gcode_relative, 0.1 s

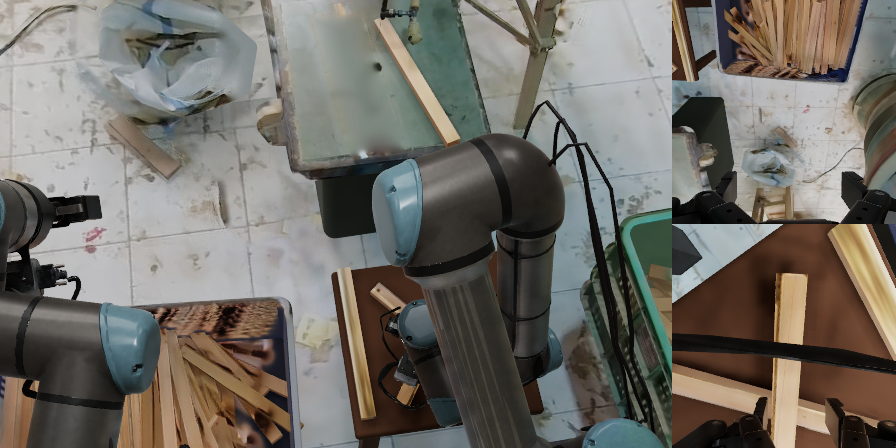R 332 -148 -200, 21 -14 -97, 56 83 0, 51. L 366 367 411, 47 0 -88, 0 100 0, 87. Camera -167 101 1347, 44 -7 -89, -16 -99 0

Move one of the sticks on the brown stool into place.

T1 G91 G1 X0.0 Y0.9 Z0.2 A0.0 B0.0 C0.0 S50.9
